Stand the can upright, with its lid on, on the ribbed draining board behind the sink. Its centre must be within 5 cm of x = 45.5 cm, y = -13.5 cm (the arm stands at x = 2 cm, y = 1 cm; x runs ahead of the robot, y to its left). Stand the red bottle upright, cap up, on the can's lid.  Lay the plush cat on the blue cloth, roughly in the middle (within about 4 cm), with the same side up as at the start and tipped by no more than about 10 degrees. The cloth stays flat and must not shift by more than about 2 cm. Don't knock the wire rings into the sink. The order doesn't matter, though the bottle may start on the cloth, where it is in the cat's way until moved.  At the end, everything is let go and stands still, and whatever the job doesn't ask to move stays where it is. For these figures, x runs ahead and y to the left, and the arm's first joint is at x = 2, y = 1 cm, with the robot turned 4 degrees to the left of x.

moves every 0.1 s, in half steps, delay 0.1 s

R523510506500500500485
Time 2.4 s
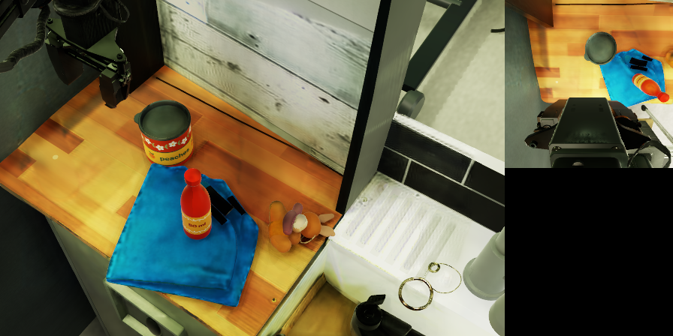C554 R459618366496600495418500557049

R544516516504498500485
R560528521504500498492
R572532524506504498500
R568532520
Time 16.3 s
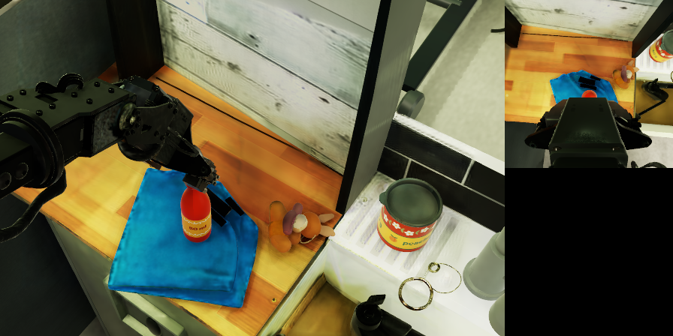C554 R482620343520591536414499551039

R498510504
R498506502
R498504498
hold
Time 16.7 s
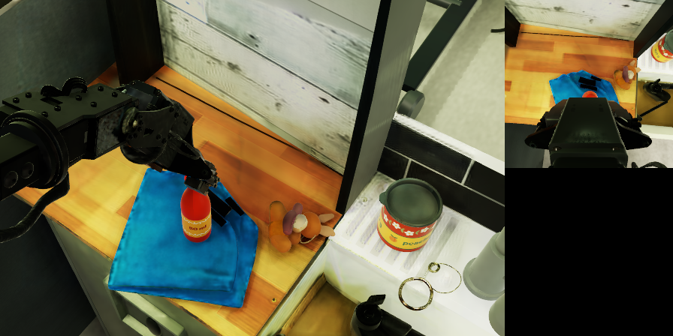C554 R482622344520591536414499551039

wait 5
R502514504
R507526507
R508534505498502502500
R508534505
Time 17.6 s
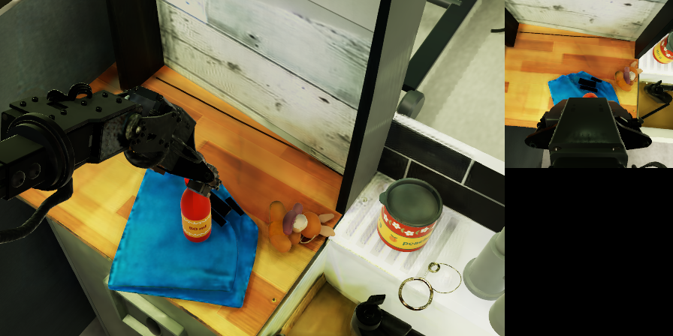C554 R483625344521591537414499550039

R508526501
R508520499
R506510499500502502461
R504506500500502502461
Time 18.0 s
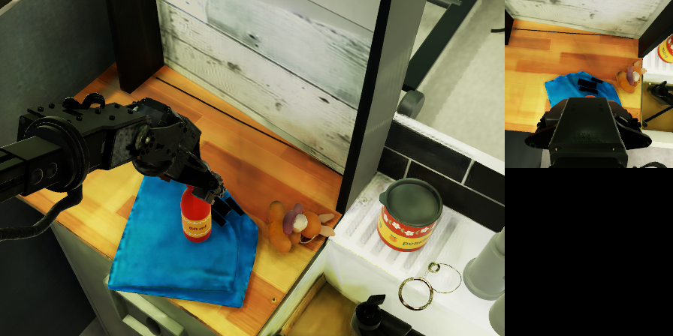C554 R483629346520591536413499550032

R504502498500502500475
R504502498500502500485
R504502498500502502486
R504502498500502500486
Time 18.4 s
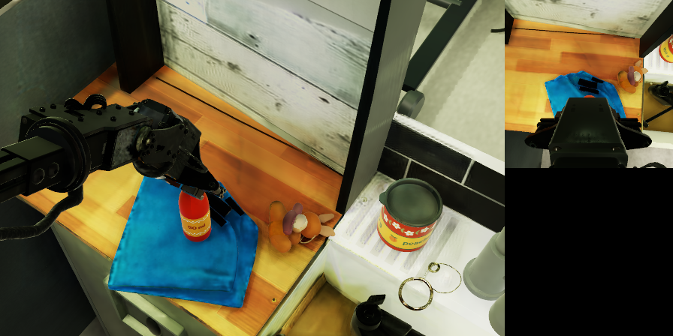C554 R483629346520591536413499550015

R504486498
R502470500
R502446500
R502428500
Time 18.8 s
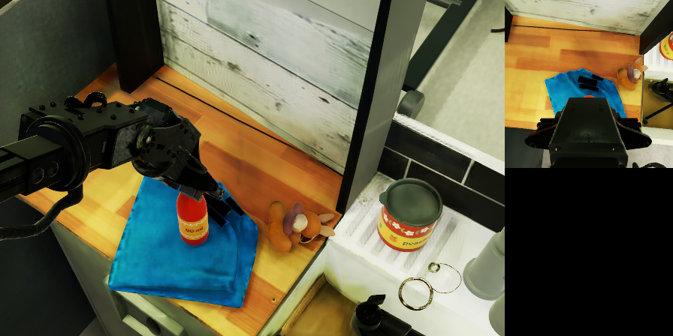C554 R483628345518592534414499550015

R504446502
R504476500
R502492498
R502492500
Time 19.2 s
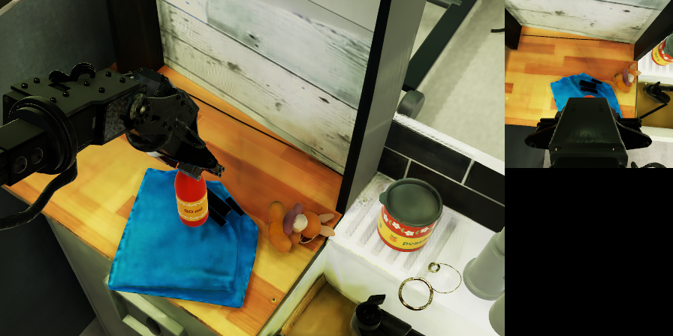C554 R483621345519591536414499550015

R502492498
R500492498
R502494500
hold
hold
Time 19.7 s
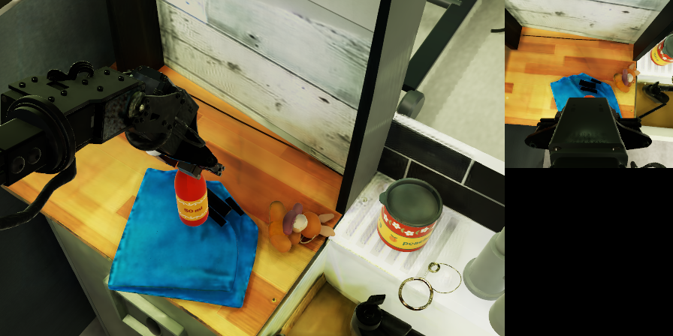C554 R483620345519591536414499550015

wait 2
R526492500
R554488495500496500490
R574486492
R581490485498504504490
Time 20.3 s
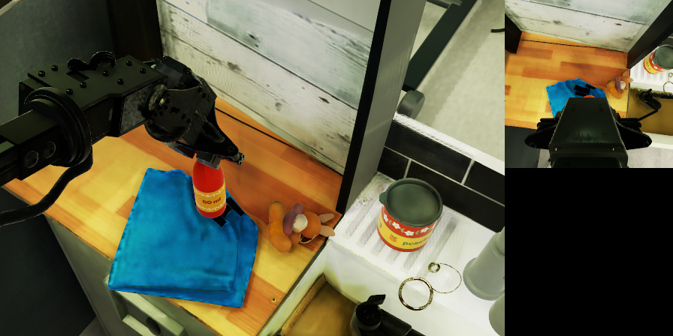C554 R489616345520591537412500547015

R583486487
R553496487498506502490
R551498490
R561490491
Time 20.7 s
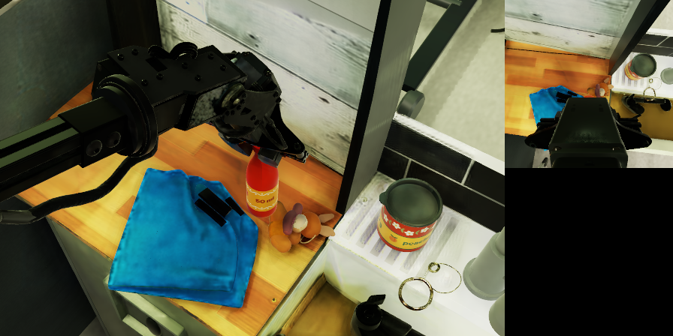C554 R502613344520591537412500547015

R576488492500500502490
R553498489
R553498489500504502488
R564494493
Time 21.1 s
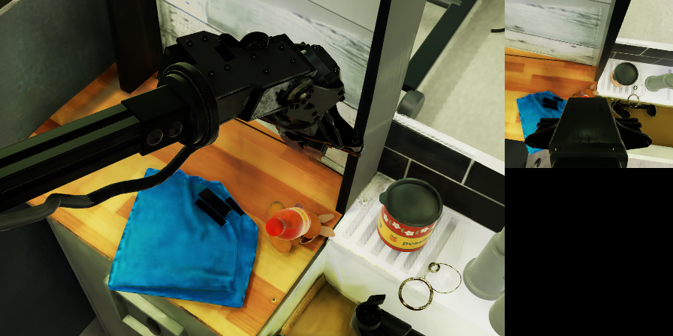C554 R513610343519591537411500546000

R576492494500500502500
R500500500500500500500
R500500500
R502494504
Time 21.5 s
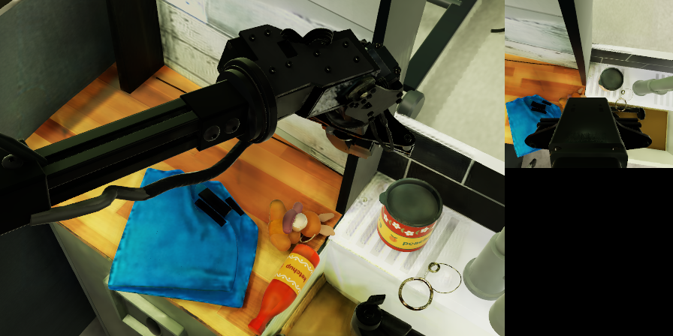C554 R521608341519591537411500546000

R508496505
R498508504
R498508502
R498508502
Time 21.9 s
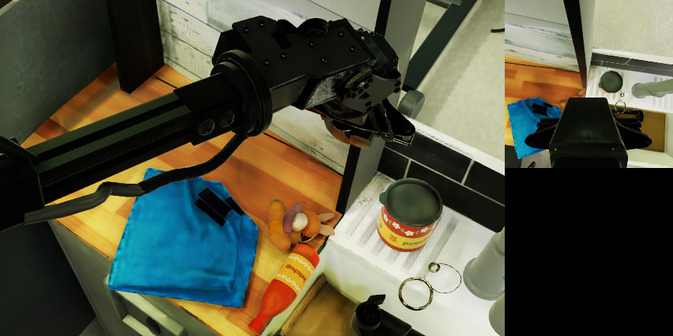C554 R521606342521590538411501546000

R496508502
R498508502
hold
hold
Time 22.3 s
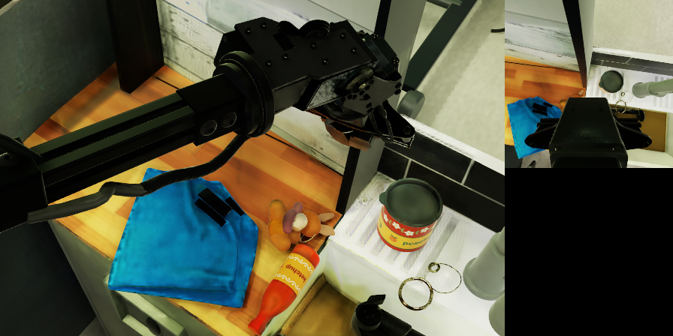C554 R521607342520590538411500546000

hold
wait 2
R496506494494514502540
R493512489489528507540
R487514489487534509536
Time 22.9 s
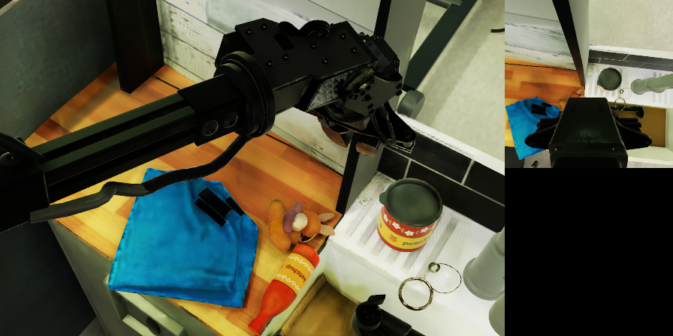C554 R522607342521591536413501549010

R483516491489532509516
R481516492489532509505
R481516492489532511500
R483514491489532511500
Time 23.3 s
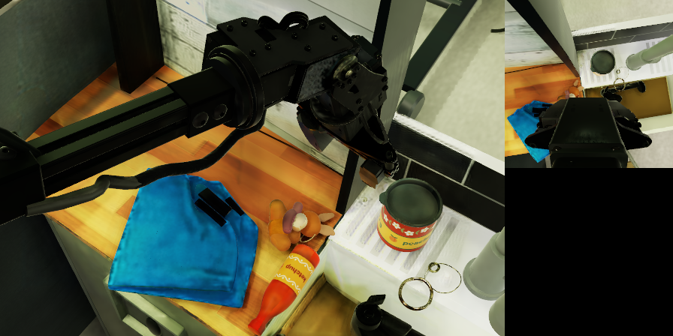C554 R520610338522595521431500573045

R483518491489534513500
R485518491491534513500
R485516491491532513500
R485514491491532513500
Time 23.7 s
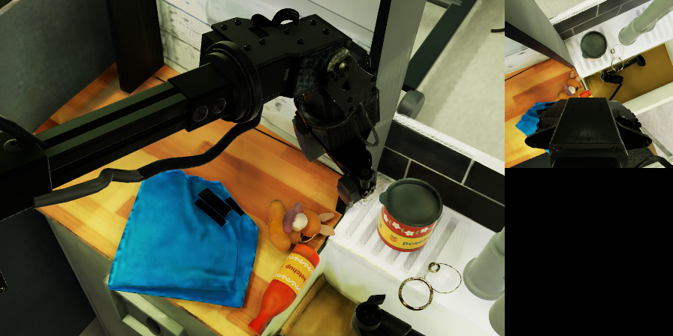C554 R518614335517598509452500588045

R487516489493534515500
R487516489495534514500
R487514489495534514500
R487514487495536514500
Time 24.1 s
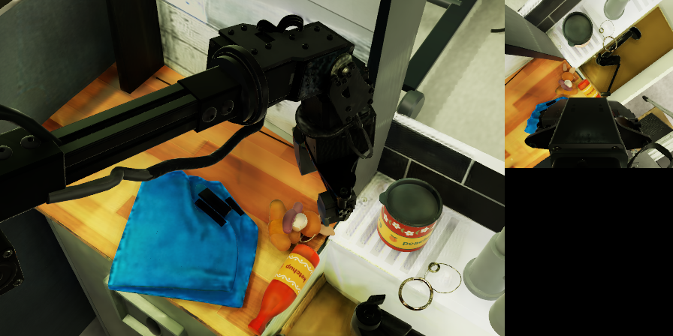C554 R515617332508600501475501597045

R489514487497538514500
R489514487499536516500
R489516485499536516500
R493514483501538514500
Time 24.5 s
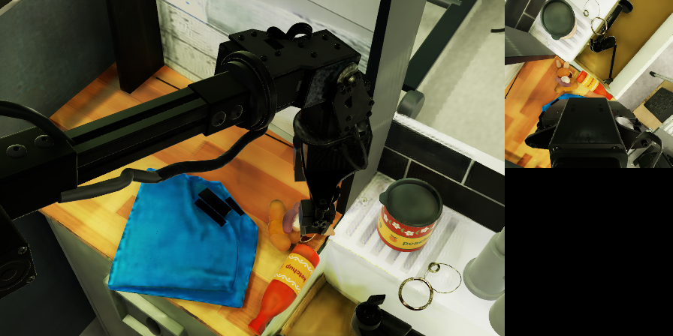C554 R512619331499600499499501600045

R491514483501540516500
R491514483501540516500
R490514481503538516500
R490514481505538516500
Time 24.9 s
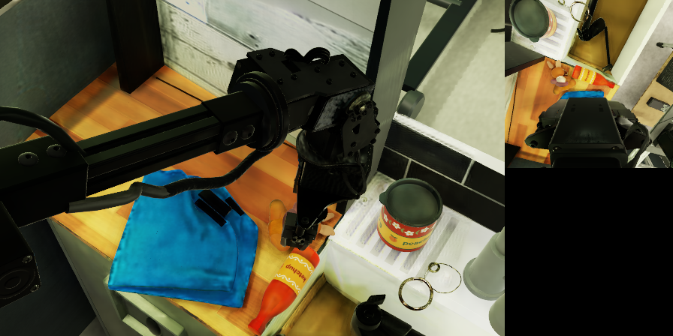C554 R510622328488599502525501597045

R490514481505540514500
R493512483505542514500
R493512485507540511500
R495512484509540509500
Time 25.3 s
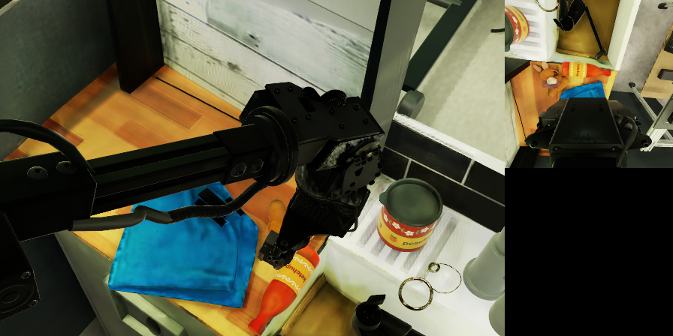C554 R507626325478597509549504587045

R495510482509540509500
R497510484511540509500
R499508484513542507500
R497510484513542507500
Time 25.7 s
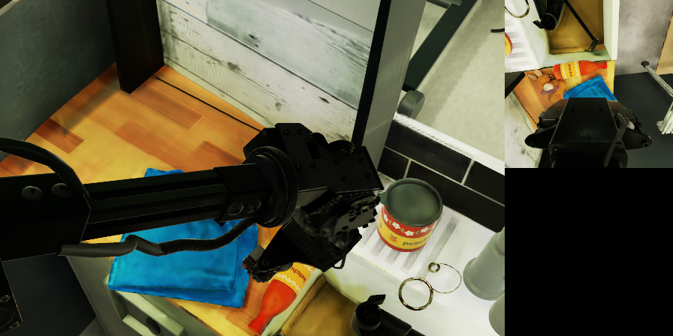C554 R504629323473594521569504572045

R496510482511542507500
R497510484510542505500
R497510484512542505500
R497510486514542503500
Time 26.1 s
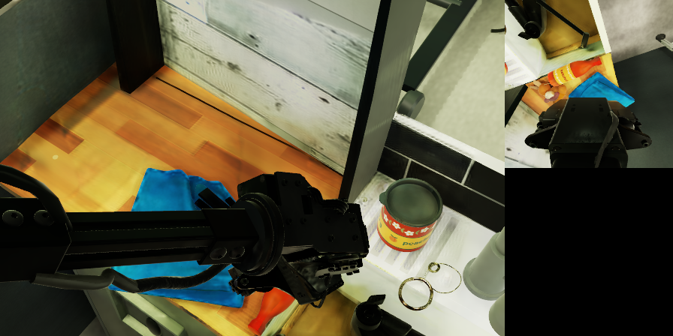C554 R502632320475590535586503551045

R497512486512542503500
R497512484512540503500
R499512486514540501500
R501514486514542501500
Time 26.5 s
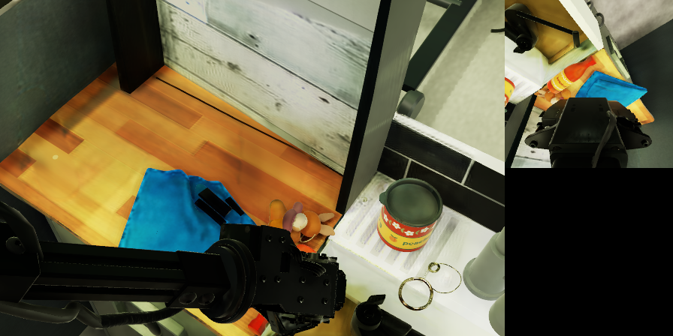C554 R500635318484585549597503526045

R499514486514542501500
R501516488514540499500
R501516488512540497500
R499518490512540497500
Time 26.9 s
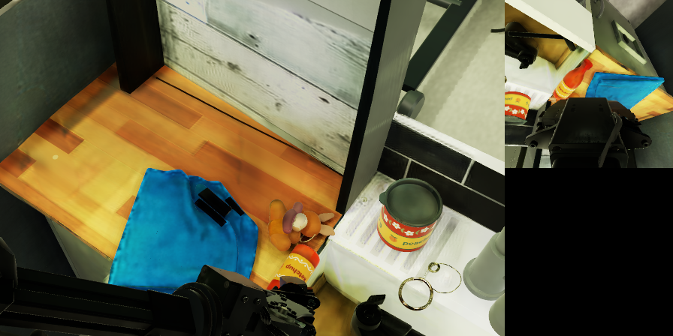C554 R499639317498579561600503498045

R499518492514540497500
R501518492512540497500
R501520494512538497500
R502520498512538495500
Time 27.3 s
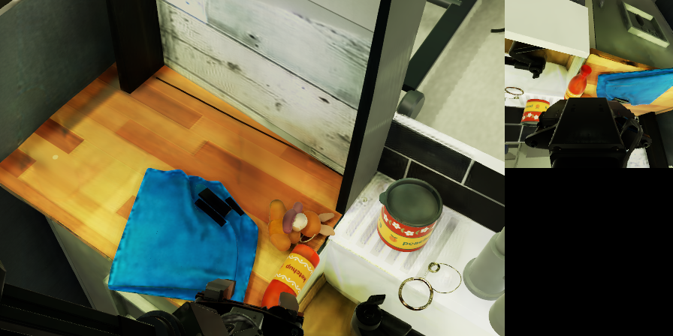C554 R499642317519572567596502471045

R500522500508536497500
R494518502504520500500
R495514508502508502500
R499514508502508500500
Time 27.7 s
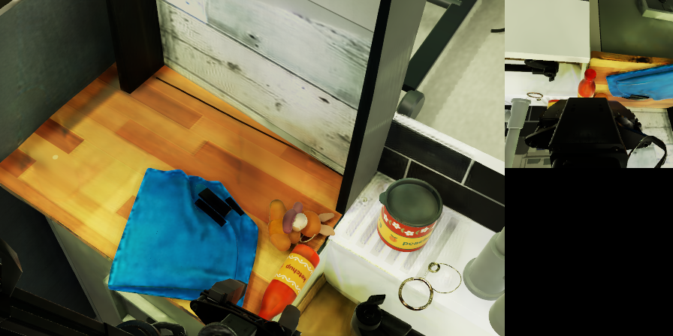C554 R500645317536566566587501451045

R501514510502508500500
R497516510500508502500
R497512512502506500500
R493508509
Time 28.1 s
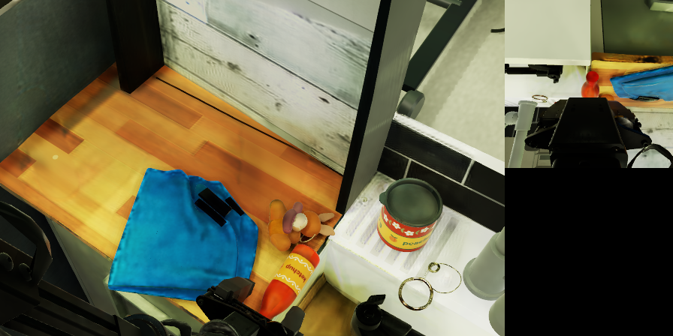C554 R502647318542565563583500445045

R492506505
R496502502
R496500502
R496500502
R496502502
hold
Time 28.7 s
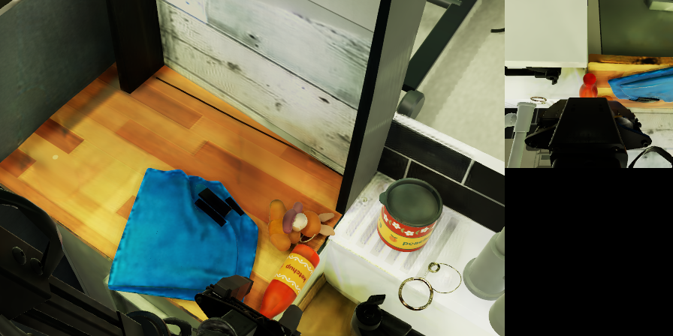C554 R501648319542565563583500444045

hold
hold
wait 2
R509508511
R516516523502502498500
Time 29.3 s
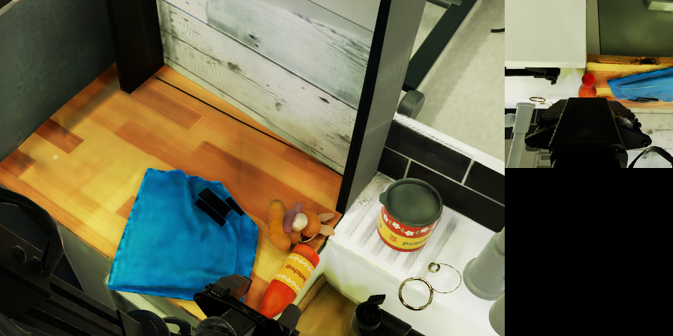C554 R501648319542565563583501444045

R516522529
R514520529
R512516525
R512514519
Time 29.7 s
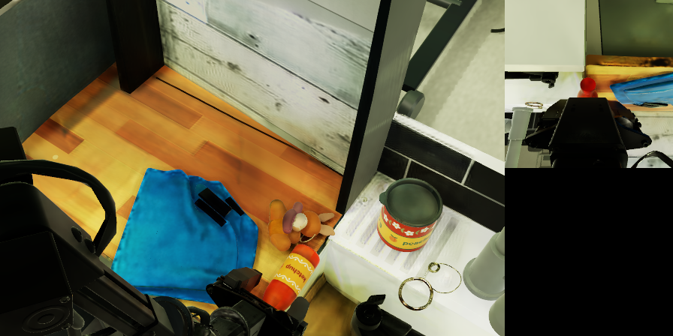C554 R504652323543565563582501443046

R507508515
R507506511502500498500
R505502508502500498460
R504500502500500500460
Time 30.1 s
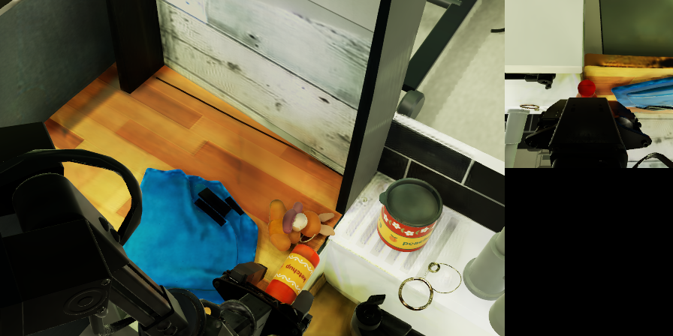C554 R505654325543564563582501443039

R504498502500500500468
R504498502502500498474
R504498502500500498474
R502498502500500500474
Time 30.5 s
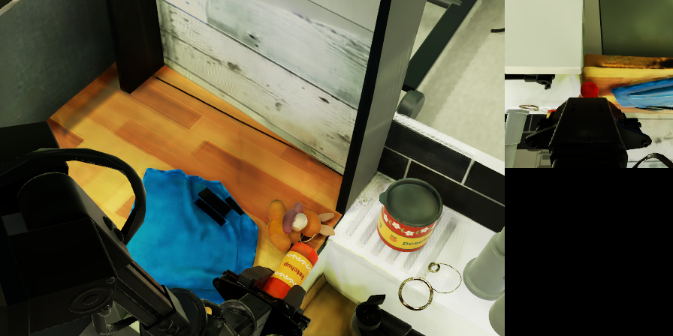C554 R505654326543564564583501444026

R504482502
R504464502
R504440502
R504426500
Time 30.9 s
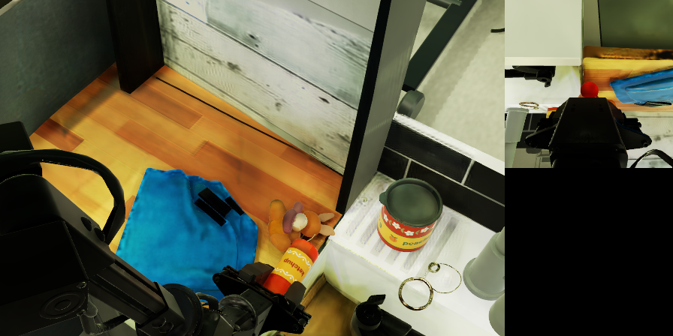C554 R505651326541566563583502444026

R506446499503500494490
R508472499503500492490
R504494498
hold
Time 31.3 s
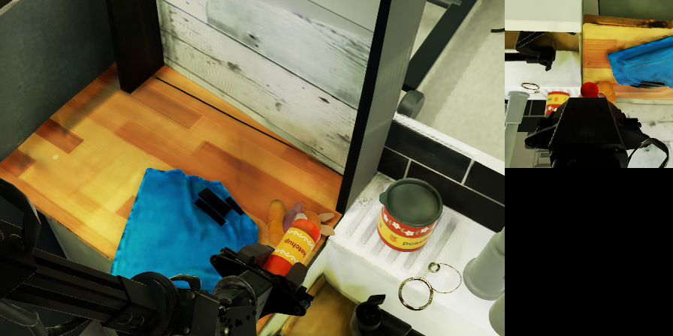C554 R505643326542564564583501445026

hold
R504498498
R504482498496494502490
R506466496492486503490
R516460495488478501490
R519468490484474501490
R521474492484472501490
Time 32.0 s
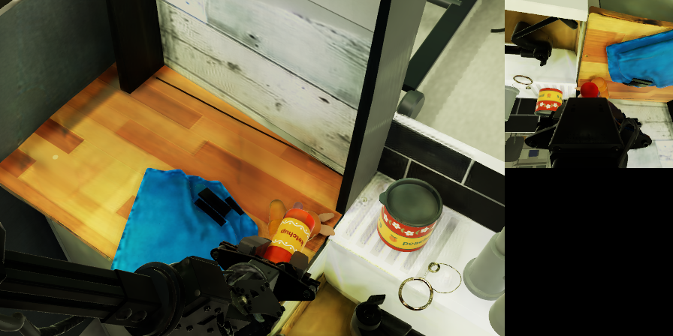C554 R505639326529571564591501458026

R520476494484470503490
R520480494484470503490
R520484496484468503490
R518488496482470504490
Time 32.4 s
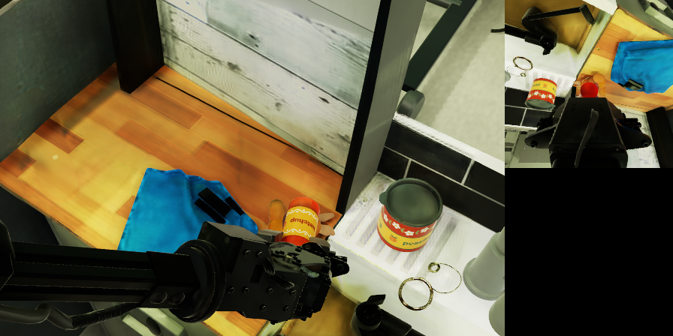C554 R508633326513578561598498481026

R520490496480470504490
R518490498480468502490
R518490500482468502490
R516492501482468502490
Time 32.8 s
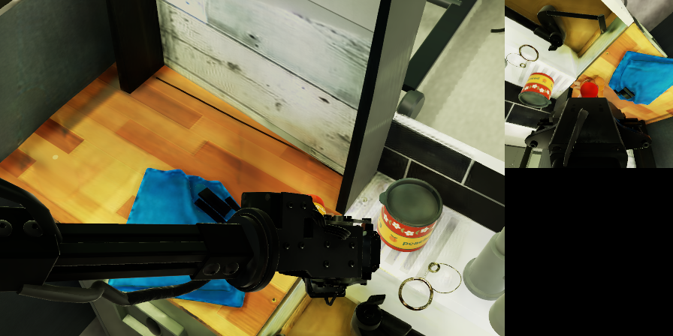C554 R512630325501585553600498502026

R518494500482468500490
R516494503482466498490
R515496507482464498490
R515496507482464496490
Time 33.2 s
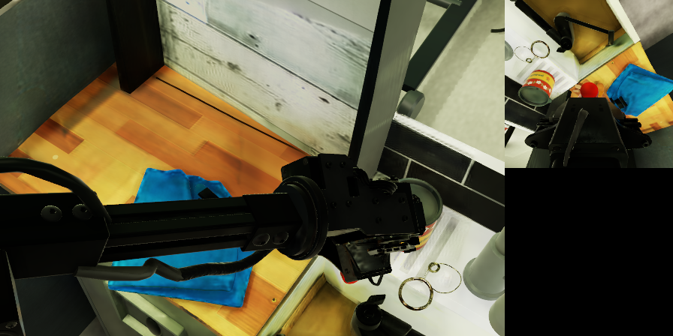C554 R517627324491592539597498526026

R515496507481464494490
R515496507481464494490
R515496509483462493490
R517496509483464491490
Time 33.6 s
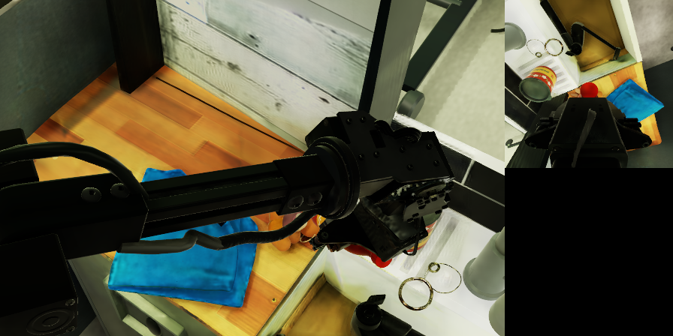C554 R521624325489596524587498549026

R515498509483464491490
R515498511485462491490
R517498511485464491490
R517498511485464489490
